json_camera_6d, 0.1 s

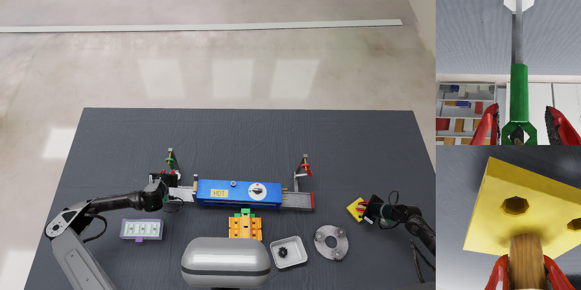R 590 259 1206, -23 12 97, -54 81 -23, 21. L -199 108 1157, 6 -29 96, -100 -5 4, 29. Camera 1261, -2 -48 -88
{"right": {"position": [0.590, 0.259, 1.206], "rotation": [0.809, 0.574, 0.124, -0.541, 0.810, -0.226], "gripper": 0.021}, "left": {"position": [-0.199, 0.108, 1.157], "rotation": [-0.034, 0.957, 0.289, -0.998, -0.049, 0.044], "gripper": 0.029}}

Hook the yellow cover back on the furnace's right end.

{"right": {"position": [0.600, 0.245, 1.202], "rotation": [0.921, 0.366, 0.133, -0.359, 0.930, -0.073], "gripper": 0.000}, "left": {"position": [-0.199, 0.108, 1.157], "rotation": [-0.034, 0.957, 0.289, -0.998, -0.049, 0.044], "gripper": 0.030}}
